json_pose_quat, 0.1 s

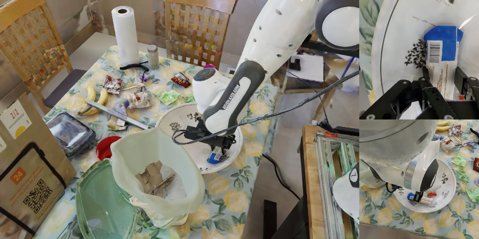R 421 -145 31, -24 7 -97, 93 -29 -25, 39. Camera 441 465 902, 13 -63 -76, -98 -21 0
{"arm": {"position": [0.421, -0.145, 0.031], "rotation": [0.100, -0.798, -0.589, 0.074], "gripper": 0.039}}

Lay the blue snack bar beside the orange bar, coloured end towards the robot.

{"arm": {"position": [0.424, -0.145, 0.058], "rotation": [0.101, -0.799, -0.588, 0.075], "gripper": 0.000}}
